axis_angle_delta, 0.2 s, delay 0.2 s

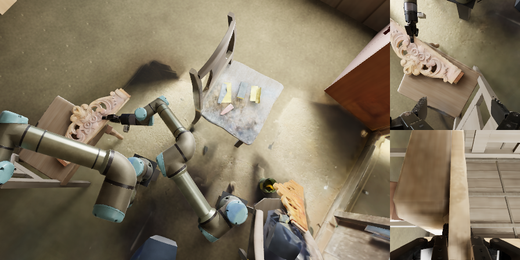R 214 670 -8, -35 94 0, 1 0 100, 24. L -138 681 531, 8 11 -99, -94 -32 -11, 88. Camera 43 -49 1529, 21 9 -97, 38 -92 0

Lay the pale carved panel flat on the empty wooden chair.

right position: 0.0 0.0 0.0; rotation: 0.84 -0.54 0.07 0.2; gripper: 4.6
left position: 0.0 0.0 0.0
